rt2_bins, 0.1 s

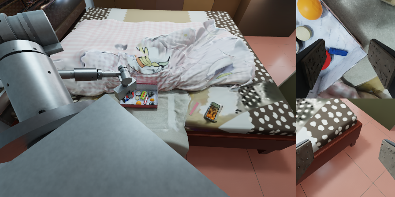R 729 -409 272, 74 -1 -68, -1 -100 0, 78. L 414 560 113, 2 9 -100, -100 4 -2, 50. Base. Head 42 53. Camera 68 41 914, 45 41 -80, 67 -74 0

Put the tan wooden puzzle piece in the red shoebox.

0 128 128 128 128 128 128 0 121 123 129 126 127 162 140 128 128 128 128 128
